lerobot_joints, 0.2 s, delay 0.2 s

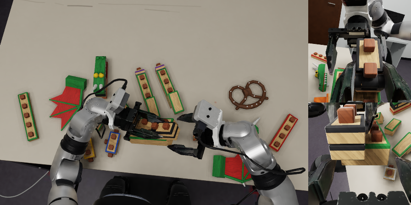R joints -52 -67 16 -16 65 59 54, 254 -71 195, 9 83 -55, 94 -25 -24, 77. L joints -51 29 -12 2 -49 41 -71, 252 -31 224, -22 -97 11, -94 25 23, 31. Camera 99 -30 919, 30 3 -95, 9 -100 0
{"right_j1.pos": -52.0, "right_j2.pos": -66.7, "right_j3.pos": 15.7, "right_j4.pos": -16.0, "right_j5.pos": 65.0, "right_j6.pos": 59.0, "right_j7.pos": 54.2, "right_grip.pos": 94, "left_j1.pos": -50.5, "left_j2.pos": 28.7, "left_j3.pos": -12.4, "left_j4.pos": 2.1, "left_j5.pos": -49.0, "left_j6.pos": 41.3, "left_j7.pos": -70.7, "left_grip.pos": 38}

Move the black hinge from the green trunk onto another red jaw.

{"right_j1.pos": -54.1, "right_j2.pos": -62.9, "right_j3.pos": 17.8, "right_j4.pos": -16.6, "right_j5.pos": 65.3, "right_j6.pos": 61.0, "right_j7.pos": 50.1, "right_grip.pos": 95, "left_j1.pos": -50.5, "left_j2.pos": 28.7, "left_j3.pos": -12.4, "left_j4.pos": 2.1, "left_j5.pos": -49.1, "left_j6.pos": 41.3, "left_j7.pos": -70.7, "left_grip.pos": 0}
